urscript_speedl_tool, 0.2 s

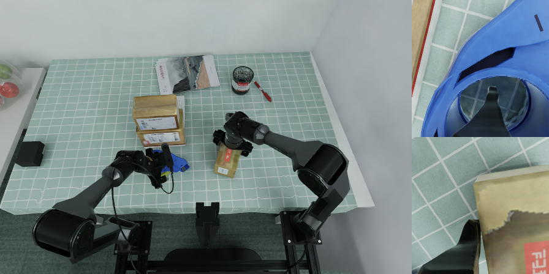R 101 814 376, 2 99 14, 90 4 -42, 84. L -156 845 292, 25 95 18, 32 9 -94, 63. Camera 891, 1 89 46, 100 -1 0

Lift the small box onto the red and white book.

speedl(in_tool([0.003, 0.029, 0.001, 0.10, -0.92, 1.37]), a=5) # right
rq_move(45) # right
speedl(in_tool([-0.005, 0.024, 0.003, -0.02, 0.25, 0.14]), a=5) # left
rq_move(93) # left
